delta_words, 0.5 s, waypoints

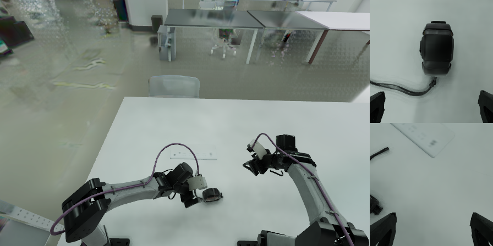R 324 660 388, -39 79 48, 76 -2 65, 69. L 71 759 282, 65 75 12, 20 -2 -98, 90. Camera 869, 2 72 69, 100 -2 0

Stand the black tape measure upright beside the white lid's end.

R left 11 down 6 ccw 4 tipleft 1 close 1 L right 25 up 3 near 2 tipaway 1 cw 4 tipright 2
